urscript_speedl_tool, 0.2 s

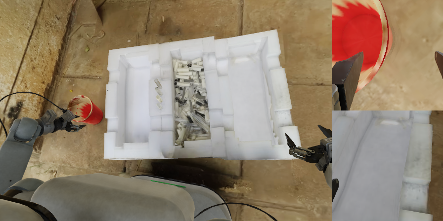R 299 723 101, -17 58 79, 97 -3 24, 101. L -670 918 209, 16 94 29, 66 12 -74, 64. Camera 1110, -21 95 25, 98 21 0

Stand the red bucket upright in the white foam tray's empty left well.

speedl(in_tool([0.000, 0.000, 0.000, 0.00, 0.00, 0.00]), a=5) # right
rq_move(0) # right
speedl(in_tool([-0.012, 0.002, 0.030, 0.01, 0.01, 0.01]), a=5) # left
rq_move(95) # left
